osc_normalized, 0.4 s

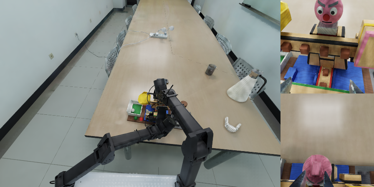R 494 -205 202, 70 -11 -71, -15 -99 0, 19. L 408 -197 122, 95 0 -31, -2 -100 -4, 67. Camera -64 -69 820, 67 0 -74, 2 -100 2

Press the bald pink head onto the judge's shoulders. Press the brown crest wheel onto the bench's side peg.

[-0.255, 0.045, 0.240, 0.000, 0.000, 0.000, 0.56, 0.000, 0.000, 0.000, 0.000, 0.000, 0.000, -0.57]
